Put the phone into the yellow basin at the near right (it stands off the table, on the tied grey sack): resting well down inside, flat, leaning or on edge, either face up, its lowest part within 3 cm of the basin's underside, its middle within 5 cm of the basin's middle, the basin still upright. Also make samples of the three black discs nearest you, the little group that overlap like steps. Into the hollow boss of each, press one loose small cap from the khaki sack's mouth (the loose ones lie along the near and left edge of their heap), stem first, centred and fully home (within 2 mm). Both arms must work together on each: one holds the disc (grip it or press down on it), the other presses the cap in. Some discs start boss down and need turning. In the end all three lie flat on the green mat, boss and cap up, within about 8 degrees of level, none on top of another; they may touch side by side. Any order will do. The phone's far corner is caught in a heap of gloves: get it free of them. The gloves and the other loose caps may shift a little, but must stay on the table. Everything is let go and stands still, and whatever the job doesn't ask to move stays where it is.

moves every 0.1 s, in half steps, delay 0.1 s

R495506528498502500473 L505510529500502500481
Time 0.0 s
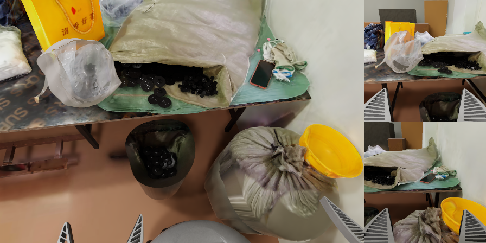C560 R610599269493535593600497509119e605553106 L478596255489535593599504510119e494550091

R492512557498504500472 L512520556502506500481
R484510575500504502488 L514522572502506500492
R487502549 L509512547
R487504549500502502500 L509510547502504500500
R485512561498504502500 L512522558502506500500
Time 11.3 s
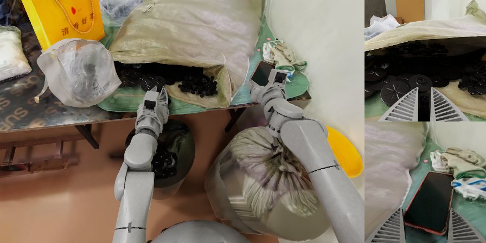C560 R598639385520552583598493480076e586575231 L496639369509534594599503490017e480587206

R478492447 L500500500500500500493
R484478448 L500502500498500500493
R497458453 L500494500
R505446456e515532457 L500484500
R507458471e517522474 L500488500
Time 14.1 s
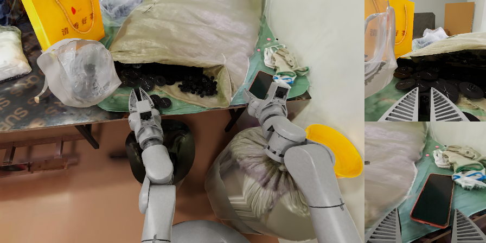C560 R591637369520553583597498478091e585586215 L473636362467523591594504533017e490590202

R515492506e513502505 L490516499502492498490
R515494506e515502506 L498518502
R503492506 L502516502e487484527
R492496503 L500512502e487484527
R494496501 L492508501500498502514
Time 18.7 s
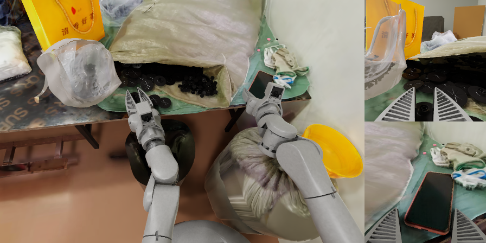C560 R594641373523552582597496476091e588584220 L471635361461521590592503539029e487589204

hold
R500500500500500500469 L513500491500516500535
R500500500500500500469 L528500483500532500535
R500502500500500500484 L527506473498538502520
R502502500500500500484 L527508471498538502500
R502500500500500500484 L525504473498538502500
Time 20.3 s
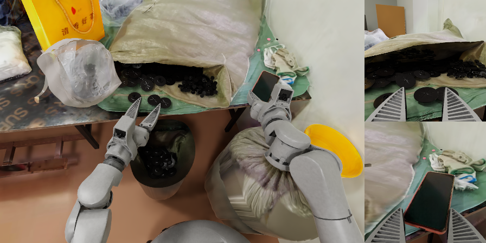C560 R592630362523551583597495476076e588589210 L488635349528522594596503471063e463587189

R539458452498496504490 L502496502
R542480466 L502496502
R544492465496494502490
R553498453494488503490
R568494445492488503490
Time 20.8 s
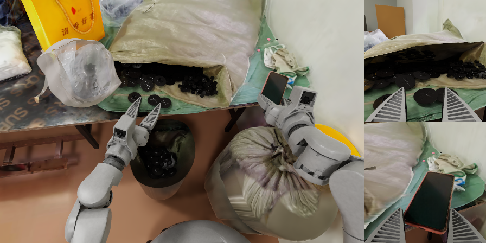C560 R597622353516554583599496483076e594593204 L488635349528521594596503471063e463587189

R565496443492488503490
R564494445494486503490e577514474
R565494443494486501490e583512473
R550496465496494500490
R546496467496494500490
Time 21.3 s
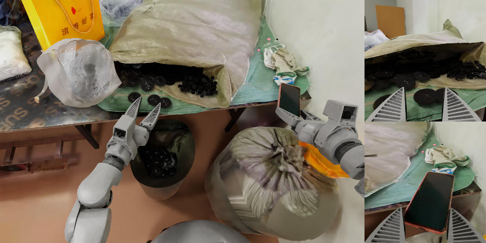C560 R609621339505559580600498496076e610596198 L488635349528521594596503471063e463587189

R551492455496488504490
R566490445494488501490e594494472
R542494464496494500490
R550494467496494498490
R553490455496488504490
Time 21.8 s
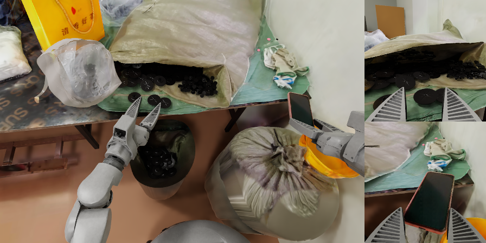C560 R618621329496563577600500506076e625595194 L488635349528521594596503471063e463587189

R566490445494486501490e607470457
R542494464496492500490e580474468
R548492469498494498490
R555488460498490502490
R564488449496488502490e603440443
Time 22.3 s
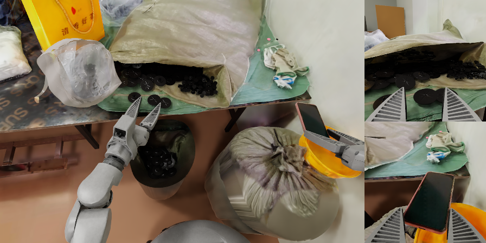C560 R628620319486567573599502516076e643590186 L488635349528521594596503471063e463587189

R558490446494486501490e603428439
R562492444494486501490
R554494450494486501490
R542496468496492500490
R537492476498494498490e537452472
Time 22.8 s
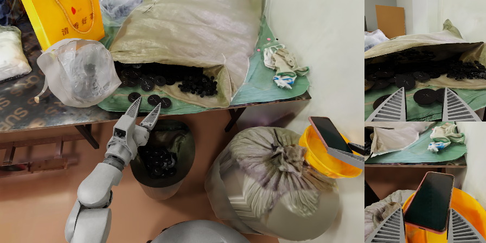C560 R639619306475570567596507528076e662576173 L488635349528521594596503471063e463587189

R534486480500494500490e537452472
R528490479498494500490
R524492482498496500490
R525486491500496500490
R523486494
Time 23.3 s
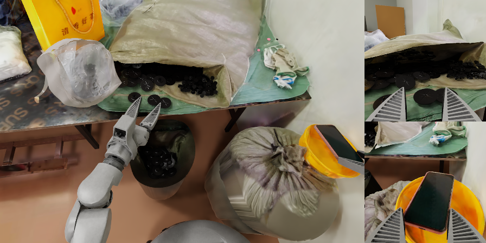C560 R644619299471572563594508534076e668568168 L488635349528521594596503471063e463587189

R520486498
R516486500502498498490
R516484502e511480491
R518484502
R514484500502498500490
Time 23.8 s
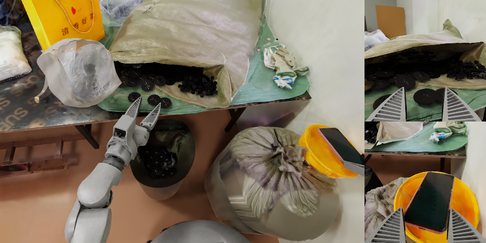C560 R647619297470573562593508535076e670565166 L488635349528521594596503471063e463587189

R510484501
R511484507
R509484509
R509484511
R509484511
R509484511
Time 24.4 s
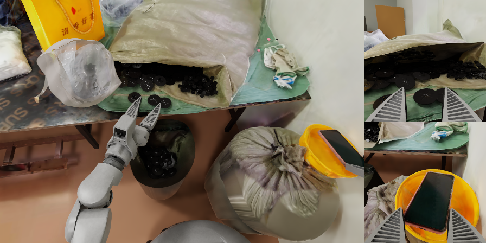C560 R648619296469573561593509537076e670563165 L488635349528521594596503471063e463587189

R507488507
R504494504
R502496502
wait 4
R498524498494500501490 L500512502500506500500
R494548495488498501490 L500526504500512500500
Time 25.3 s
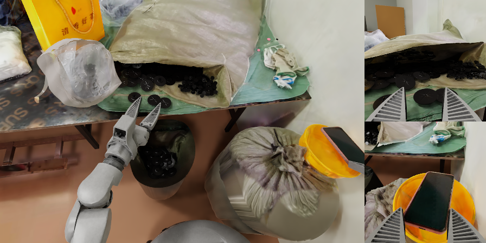C560 R649617297470572562593508536076e671563166 L489635349529521593595503470063e463587190

R483566490484496502490 L495526510500514500500
R481564490484496502490 L494518515500512500500
R483550492490498503490 L497508524
R485538492494498503490 L503502528
R487534493 L509502527
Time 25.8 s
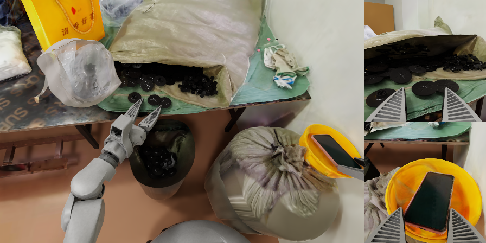C560 R649628296469578555593511536076e672562170 L489641352537521590592503461063e462582201

R489534493 L511502525
R500500500500500500490 L500500500
R500500500 L500500500
L496506500
R498500500 L498502504
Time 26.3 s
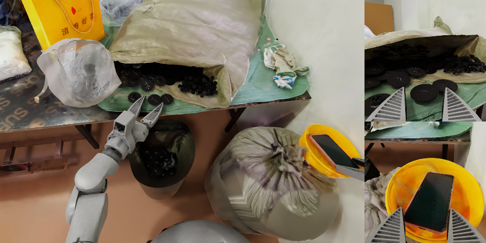C560 R649629297469577555592511537076e672562170 L490641355538521590592503461063e464580206

hold
hold
R496502498
R496502498
R496502498
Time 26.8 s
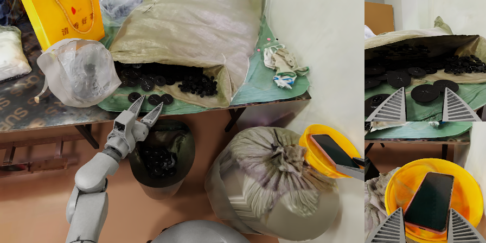C560 R649629297469577555592511537076e672562171 L490641355538521590592503461063e464580206

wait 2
R496502500494504499490 L502502502
R494502503490506501490 L503502506
R490504503486506500490 L503502506
R500500500500500500490 L500500500
R500500500500500500490 L500500500
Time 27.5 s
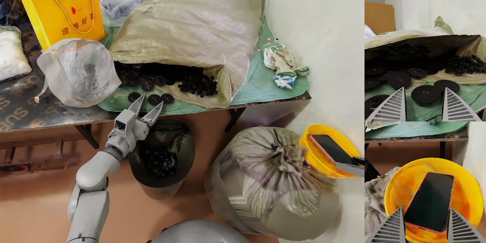C560 R648628298471580552594513532076e672561176 L491641356537521590592503461063e464579208

R500504498
hold
R495508493
R493510491
R493510491
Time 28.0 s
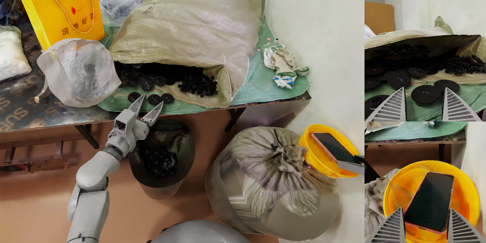C560 R649627299471580553594513532076e672562176 L491641356537521590592503461063e464579208

R495510493
R494506495
R496504498
hold
hold
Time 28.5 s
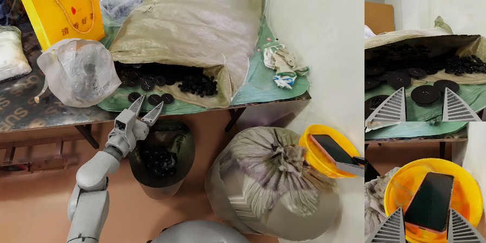C560 R649628298471580552594513532076e672561177 L491641356537521590592503461063e464579208

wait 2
R498500502494502499490 L502500502
R496502502490506501490 L502500504
R499496508488508499490 L504498504
R499494510488506499490e514466540 L506498505
R498490514490506499490e518454538 L506498505502500500471
R505494513490508497490 L502500504502498498471
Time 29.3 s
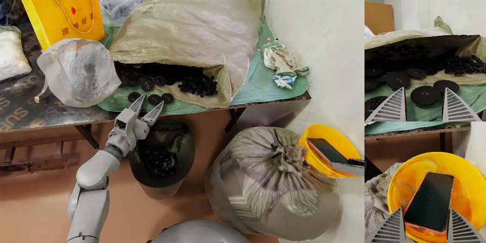C560 R646629297472585545595517526076e673559183 L491641357538521590592503461056e465579209

R500500500500500500490 L500500500500500500486
R500500500500500500490 L500500500500500500488
L498500500500500500488
R504502500 L500500500500500500488
R504500502
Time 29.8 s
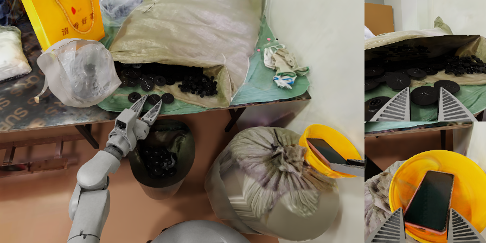C560 R645630297472586544595517527076e674558184 L491641357538521590592503461047e465578209

R504500502
R504500502
R504500502
R506496503508502497514 L500490500
R506492505517502496513 L500478500
R503480506522504498511 L498464498
R502476504522504498500e497506437 L494454495
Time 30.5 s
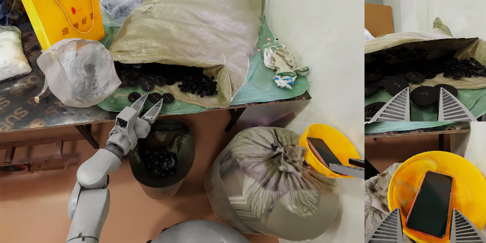C560 R645630297474583549595513528086e673560179 L492637357538521590592503460047e464580206

R504470504521504496500e497500439 L495446491
R500468500521502496500 L497444492
R484452502525502497500 L497466494482490458490
R468440503526500497500 L496490498465482416490
R456444513525500495473 L511508495459482399490
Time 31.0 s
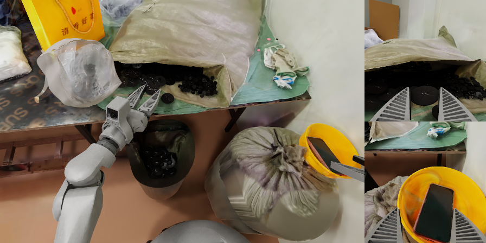C560 R641622297476573564596506529087e670564165 L490626357537520591592482466047e461584197

R451452521523502496473 L517504496459482397490
R466472514514502498488 L516500500474490439490
R461488522508502501500 L518496502479494451490
R450496535508504501500 L504492504477488437490
R439490540510502503500 L508498501473486433490
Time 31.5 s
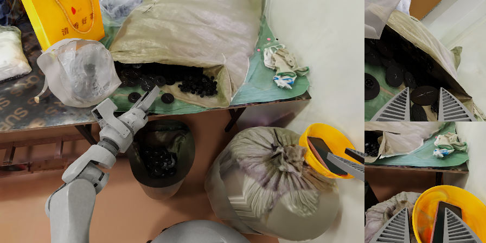C560 R631616301479565573596500528059e666569161 L489626356539520590561421491047e467587197

R439486542510502503500 L514500502473488433490
R437488543510504503500 L514496502473488431490
R435486545510504501500 L516496504473488431490
R437484547510502501500 L518494504473488431490
R436482549510502503500 L518492504474488429490
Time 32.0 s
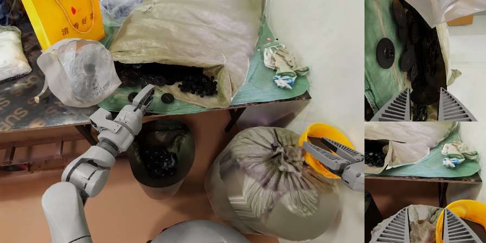C560 R615617310480560578597499525059e662575169 L487627356538519590504402519047e476589200

R440484548512504503500 L520490504474488429490
R444484548512504501500 L519488506475488431490
R444486550510504501500 L519486508475488431490
R446484550510506501500e453538547 L515490510473488431490
R444484552510504503500e449538545 L513492509474486429490
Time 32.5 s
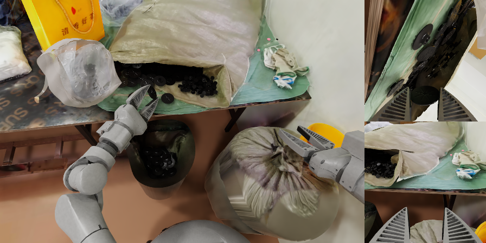C560 R598616320481554582597498523059e655582180 L488628356539518591445426538047e488589205

R440490548508502503500 L511490509474486429490
R445494546506502501500 L507490509473486431490
R445494546 L505488509484492460490e518498502
R442498548504498500500 L505490509495496487490e493508487
R443500546 L492514495
